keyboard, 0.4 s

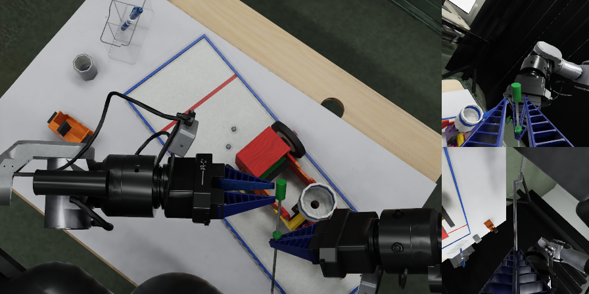R 83 939 85, -86 51 -2, -37 -63 -68, 4. L 67 870 152, 100 -3 -1, -3 -66 -75, 29. Camera 1197, 0 97 24, 100 0 0

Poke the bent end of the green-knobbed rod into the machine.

R> d12 r17 w19 k6 e10 j5 x4 L> a26 f36 w16 k1 q1 j9
